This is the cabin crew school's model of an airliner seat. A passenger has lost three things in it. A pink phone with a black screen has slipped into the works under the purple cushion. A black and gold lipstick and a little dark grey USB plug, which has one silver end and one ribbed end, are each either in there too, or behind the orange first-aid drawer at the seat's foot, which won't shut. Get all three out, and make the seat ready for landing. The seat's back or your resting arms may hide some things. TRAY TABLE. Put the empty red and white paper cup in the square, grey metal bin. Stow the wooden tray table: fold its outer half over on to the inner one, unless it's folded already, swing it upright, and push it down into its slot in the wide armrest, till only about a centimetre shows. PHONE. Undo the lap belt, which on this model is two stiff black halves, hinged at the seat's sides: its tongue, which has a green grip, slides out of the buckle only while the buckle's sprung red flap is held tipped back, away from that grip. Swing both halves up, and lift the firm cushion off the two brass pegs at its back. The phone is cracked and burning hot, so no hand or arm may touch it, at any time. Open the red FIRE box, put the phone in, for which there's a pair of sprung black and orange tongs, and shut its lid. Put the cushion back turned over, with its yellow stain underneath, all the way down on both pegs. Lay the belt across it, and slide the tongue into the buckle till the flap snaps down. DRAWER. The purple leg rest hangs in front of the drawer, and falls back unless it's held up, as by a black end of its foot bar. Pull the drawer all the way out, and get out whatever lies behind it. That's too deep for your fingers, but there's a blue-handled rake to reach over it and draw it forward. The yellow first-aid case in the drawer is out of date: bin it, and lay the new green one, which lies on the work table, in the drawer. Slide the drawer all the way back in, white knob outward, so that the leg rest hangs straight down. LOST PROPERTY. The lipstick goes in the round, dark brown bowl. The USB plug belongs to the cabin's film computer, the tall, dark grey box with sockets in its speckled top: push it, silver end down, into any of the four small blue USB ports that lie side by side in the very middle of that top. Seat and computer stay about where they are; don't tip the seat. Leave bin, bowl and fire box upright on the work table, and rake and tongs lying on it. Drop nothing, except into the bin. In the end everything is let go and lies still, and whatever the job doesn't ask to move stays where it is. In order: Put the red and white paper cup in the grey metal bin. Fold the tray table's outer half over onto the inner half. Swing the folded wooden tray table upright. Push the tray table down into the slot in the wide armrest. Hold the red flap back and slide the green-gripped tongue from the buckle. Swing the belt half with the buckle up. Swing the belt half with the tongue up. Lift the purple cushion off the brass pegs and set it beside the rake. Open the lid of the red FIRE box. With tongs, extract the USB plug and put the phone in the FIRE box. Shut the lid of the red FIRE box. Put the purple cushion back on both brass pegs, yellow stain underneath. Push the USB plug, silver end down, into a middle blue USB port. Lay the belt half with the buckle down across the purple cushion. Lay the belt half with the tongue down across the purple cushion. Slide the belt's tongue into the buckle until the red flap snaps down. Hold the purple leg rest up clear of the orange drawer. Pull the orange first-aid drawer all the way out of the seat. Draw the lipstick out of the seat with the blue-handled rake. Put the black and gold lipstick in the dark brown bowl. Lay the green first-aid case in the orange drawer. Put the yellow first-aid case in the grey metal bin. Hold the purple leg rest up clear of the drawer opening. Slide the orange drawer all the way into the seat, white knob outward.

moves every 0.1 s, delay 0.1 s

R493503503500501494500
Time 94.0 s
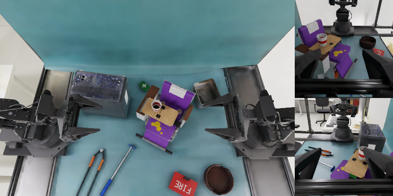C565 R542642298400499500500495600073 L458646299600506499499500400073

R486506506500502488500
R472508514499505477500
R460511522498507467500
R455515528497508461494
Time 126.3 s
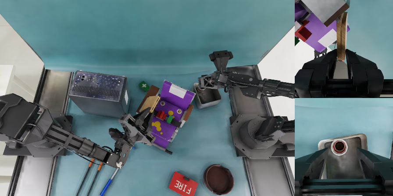C565 R569692361492586551599500514049 L498664315551505586431442544013

L487494509485501470490
L486496509485501470490
L486498509486501470490
L489500507489501476490
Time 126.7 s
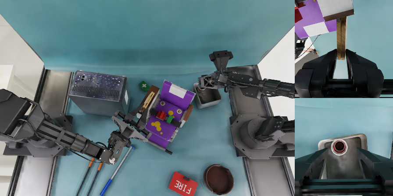C565 R569692361492586551599500514049 L493662317552502585416484552013

L492501506492501483490
L496501504496501491490
L499501503499500497490
L500505502
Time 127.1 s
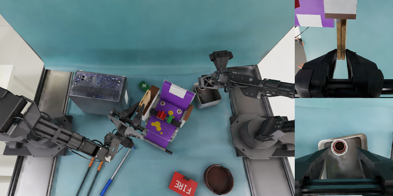C565 R569692361492586551599500514049 L491662318553501585415500553013

L501509501
L501516501
L501524501
L501528501
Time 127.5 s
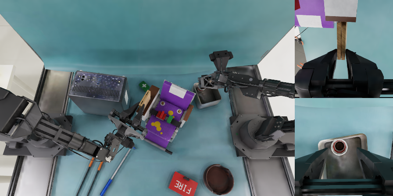C565 R569692361492586551599500514049 L491664318553500585415501553013

L501529501
L501524501
L501519502
L501514502
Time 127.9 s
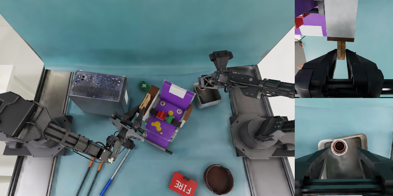C565 R569692361492586551599500514049 L491670318552500585415501552013

L501510502
L501508502
L501507502
L501507502
L501507502
L501507502
L501507502
R496489501501496498500 L501508502500501501514
R491479502501492495500 L501507501500501501513
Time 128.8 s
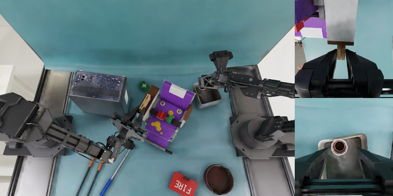C565 R569691361493586550599499516049 L491671318553500585415501553015

R477455500502481490493 L500508501500500501509
R467439496502473487493 L498508502
R459433488501466485490 L498507502
R456437482499462483493 L498507502
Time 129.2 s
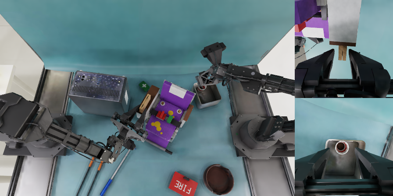C565 R560674360493587549587482545040 L492671318554500584416502554025

R454447478497460483491 L494507496
R454457475495460484494 L491508490
R453466473495459485491 L483507477502500504500
R452472472495458485494 L478506464502501505500
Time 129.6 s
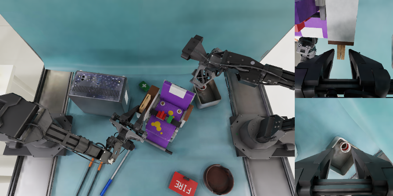C565 R545658352489591540547469583029 L489672316553500585415501553025

R451480470495458486491 L480505465507501514500
R450484470495458488494 L485502471512501522500
R450489469495457489491 L491503483516501531500
R448492468495456490494 L495502489519501535500
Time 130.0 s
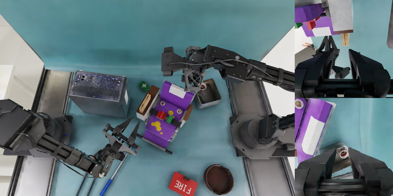C565 R528653342488595528490471595018 L484672305555502584419474553025

R447499467496456492492 L498502490520502537500
R446503466496456493495 L500502489521503538500
R447508468496459495495 L501501488521504538500
R450510470497462496500 L502501487520505538500
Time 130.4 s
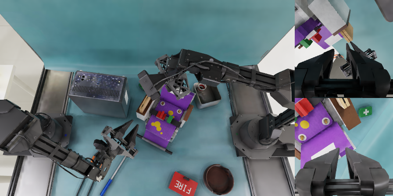C565 R509655332487598517438479576007 L484673302555505583446427541025

R458511475498469498500 L502501487521505538505
R464510479498474500500 L501500488521505538505
R475506485498482501496 L501501488522506538500
R483502490498489501500 L502501488521507537500
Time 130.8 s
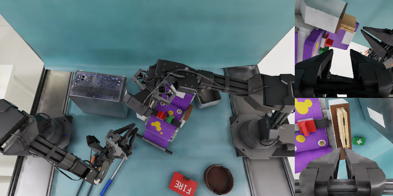C565 R496661325487599510415483551000 L484672299557509581490402518029

R490497494499495502500 L502501488522507537500
R495495495499497502500 L502501488522507537500
R497493496 L501501487523508537500
R497493497 L501501487523509536500
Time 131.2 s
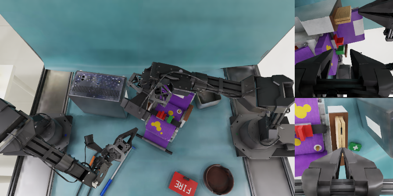C565 R495662324487599510413484547000 L485672296559513579537408488029

R498494497 L501501487523509536500
R498494497 L501501487523509536500
R498495497 L502501487523510536505
R498494497 L502501487523511535505
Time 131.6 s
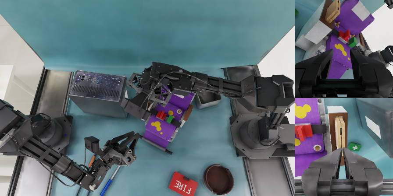C565 R494662324486599510413483547000 L485672292562517577569441457031

R498494497 L501501487523511535500
R498494497 L501501487524511535500
R498494497 L501500489519509527500
R498494497 L501500490514507520500
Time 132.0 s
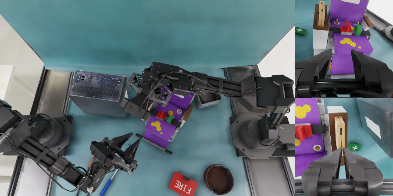C565 R494662324486599509413483547000 L486672289564521574577489437034

R499494498 L501501493507504511500
R499495498 L501501495503502505500
R500496499 L501500496
R500497499 L501500496
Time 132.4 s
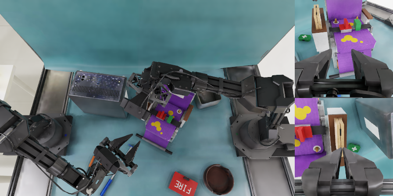C565 R494661323485599509413483546000 L486672288564522574575501434034

R500497499 L501500496
R500497499 L500500497
R500497499 L500500497
R501497499 L500501497
R501498499 L501500496
R501498500 L501500497
R501498499 L500500497
R501498499 L500500497
R501498500 L501500497
R501498499 L501500497
R501498500 L500500497
R501498500 L500500497
R500497500 L500500497
R500497500 L501501497
R501498500 L501501497
L500500497
L500500497
L500500497
L501501498
L501500498
L501500498
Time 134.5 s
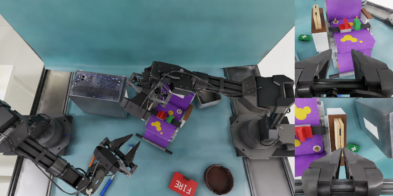C565 R494660323484598509413482546000 L486672288564522573575501434034

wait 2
R500505500
R500510500
R500519500
R499525499
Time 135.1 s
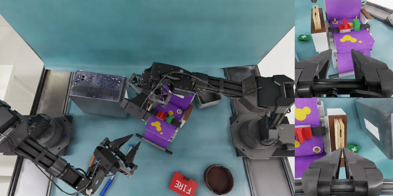C565 R494663323485598509413482546000 L486672287564522573575501434034

R499525499
R500521499
R500519500
R500520499
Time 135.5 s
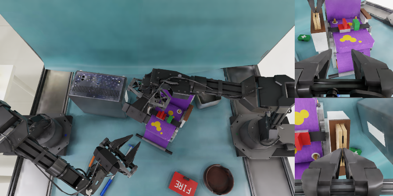C565 R494670323484598509413481546000 L486672287564522573575501434034

R500518500
R501516500
R500511500
R500509500
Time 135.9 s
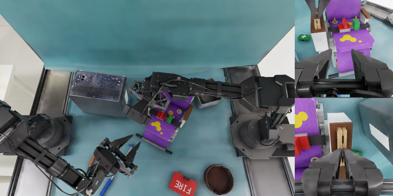C565 R494673323483598509413481545000 L486672287564522573575501434034

R500507500
R501507500
R501502500
R501497500
R504488498499501497500
R507478496498501497500
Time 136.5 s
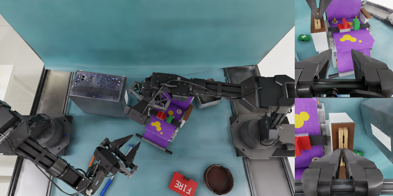C565 R495673323486599508413483546000 L486672287564522573575501434034

R519481489497501494500
R530487482495501492500
R537497478495500491500
R539507477495500491500
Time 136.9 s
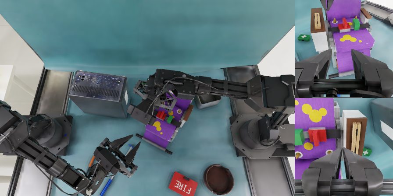C565 R504667318494600504412493546000 L486672287564522573575501434034

R533513481497501494500
R527516485498501496500
R518514491
R512512494
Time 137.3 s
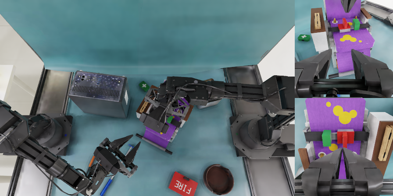C565 R514671312498600501411498546000 L486672287564522573575501434034

R506508497
R502505499
R500504499
R500504499
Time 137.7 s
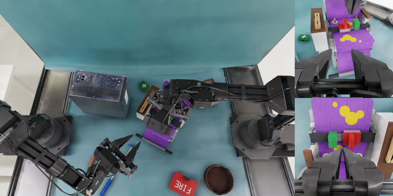C565 R515672311498600501412498547000 L486672287564522573575501434034

R500504499
R500504499
R501504500
R501504500
R500504499
R500504499
R500504500
R500504499
R500504500
R500504500
R500504500
R500504500
R500504499
R500504499
R500504500
R500503500
R500503500
R500503500
R500503500
R500503500
R500503500
R500503500
R500503500
R500503500
R500503500
R500503500
R500503500
R500503500
R500502500
R500502500
R500502500
R500502500
R500507500
R500513500
R500519500500499500500
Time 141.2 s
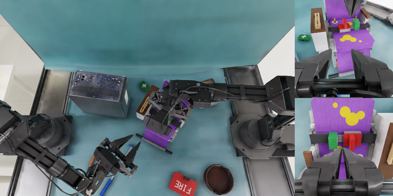C565 R515674311499600501412499547000 L486672287564522573575501434034

R499521500
R500518500
R500513500
R500507500
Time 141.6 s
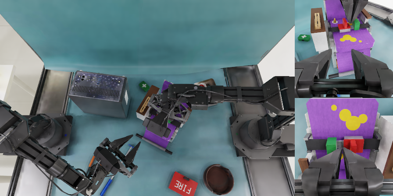C565 R515680311499600501412499547000 L486672287564522573575501434034

R500503500
R500501501501499502514
R499501501502499503507
R498499501504499508507
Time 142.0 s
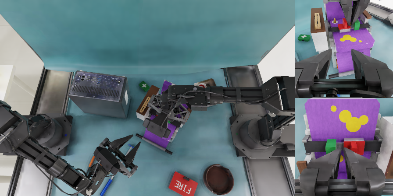C565 R515681311498600501412497547008 L486672287564522573575501434034

R498497501506499511500
R496495502507499514512
R497495502507499513510
R497495502506500511510
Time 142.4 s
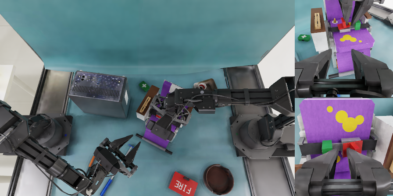C565 R514681312484598508413482545018 L486672287564522573575501434034

R498495502505500509505
R499496502503500506500
R500496501502499503500
R501497501501500501506
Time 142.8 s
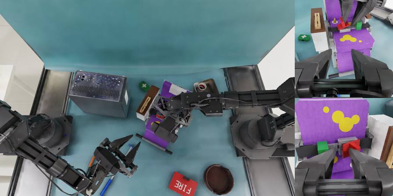C565 R513680312478597512414475545022 L486672287564522573575501434034

R501498500500500501506
R503498499500500499515
R505498499499500498512
R505499499499500498518
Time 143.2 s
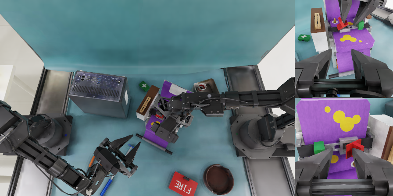C565 R514680311479597511414476545038 L486672287564522573575501434034

R505499498499500498513
R504499499499499498513
R505500499499499498508
R505502499499500498506
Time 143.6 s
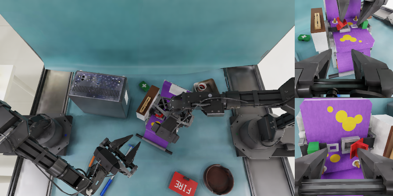C565 R515679311479597511414476545053 L486672287564522573575501434034

R505503499
R505504499499500497500
R505504499499500497500
R505503499499500497495
R504503499499500497495
R504496499498500495490
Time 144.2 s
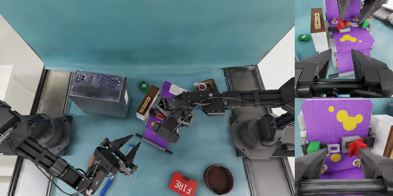C565 R515679311480598510414478545049 L486672287564522573575501434034

R503488500498500494493
R501479501496503494495
R498474501494506496500
R495480504492519504500
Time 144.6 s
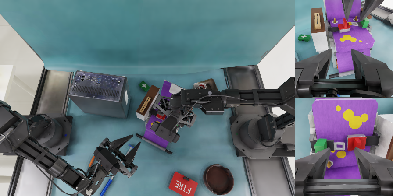C565 R517674309489599505413487548041 L486672287564522573575501434034

R493489506492532511500
R492492506492539517500
R494494506492540519500
R494495506492540520505
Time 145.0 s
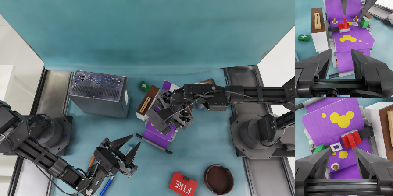C565 R515673310475597503445483582041 L486672287564522573575501434034

R495495507492540520505
R494495507493540520505
R494495506493540520500
R494495504493539519500
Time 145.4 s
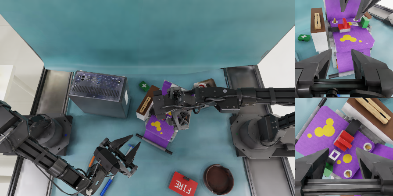C565 R514673312458590512500487599047 L486672287564522573575501434034

R494495503494538519500
R495495503496530516500
R496496502498521512500
R497495503500510507500
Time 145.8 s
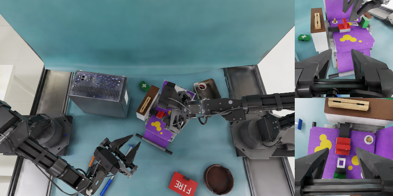C565 R512673312449583525544500590047 L486672287564522573575501434034

R498495502502503504500
R499495502502500502500
R499495501
R498495501
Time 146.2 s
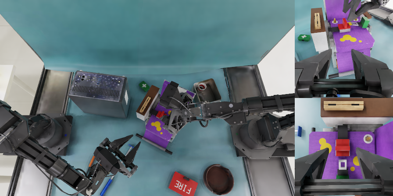C565 R512673312449582527547500588047 L486672287564522573575501434034

R498495501
R499495501
R499495501
R499495502
R499495501
R498495501
R498495501
R499495501
R499495501
R498495501
R498495501
R499495501
R498495501
R498495501
R498495501
R499495501
R498495501
R498495501
R498495501
R498495501
R498495501
R498495501
R498495501
R499496501
R500497501
